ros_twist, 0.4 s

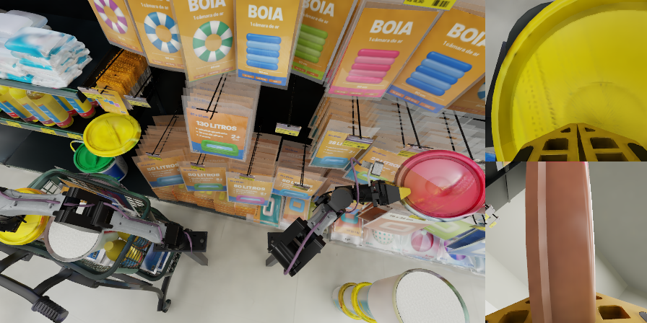R 87 -488 1215, -10 -86 50, -51 48 72, 21. L 35 769 1020, 2 49 -87, 100 -8 -3, 0. Camera -172 2 1838, 49 -2 -87, 1 -100 2

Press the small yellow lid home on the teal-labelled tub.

right_twist: {linear: {x: 0.073, y: 0.210, z: 0.161}, angular: {x: -0.77, y: 0.06, z: 0.78}}
right_gripper: {position: 0.000}
left_twist: {linear: {x: 0.006, y: -0.032, z: -0.073}, angular: {x: -0.22, y: 0.01, z: -0.02}}
left_gripper: {position: 0.000}
